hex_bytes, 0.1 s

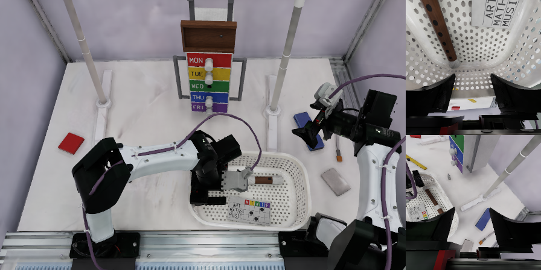R 269 703 468, -68 37 63, 60 -21 77, 89. L -23 890 333, 14 99 -5, -9 -4 -100, 89. Camera 944, -2 86 51, 100 2 0

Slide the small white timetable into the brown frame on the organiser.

8008008008008008000007E080B7FE7FD7FC7ED000
